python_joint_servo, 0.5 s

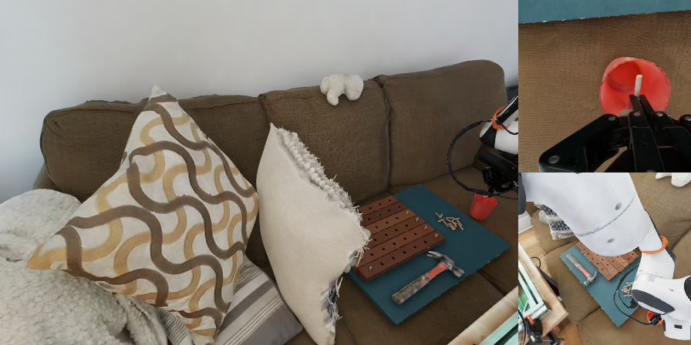R joints -37 66 -11 -88 21 152 30, 437 -481 127, -1 0 -100, 100 -1 -1, 4. Camera 1 733 880, 70 -37 -60, -43 -90 5
arm.servo_j([-0.641, 1.155, -0.192, -1.536, 0.372, 2.655, 0.522])
arm.gripper.move(0.004)

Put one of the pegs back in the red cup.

arm.servo_j([-0.653, 1.258, -0.182, -1.445, 0.378, 2.675, 0.522])
arm.gripper.move(0.000)
